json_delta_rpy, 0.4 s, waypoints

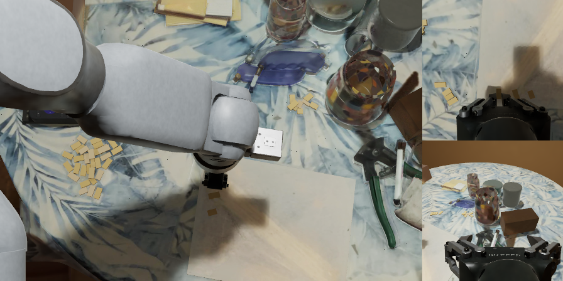R 306 -330 186, 80 23 -56, 28 -96 1, 102. L 378 23 14, 0 0 -100, -99 10 0, 11. Camera 136 31 1041, 29 0 -96, 1 -100 0

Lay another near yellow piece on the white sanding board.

{"left": {"position": {"x": -2.0, "y": -0.8, "z": -0.3}, "rotation": {"roll": 0.1, "pitch": 0.3, "yaw": -0.1}, "grip": 0.30}}
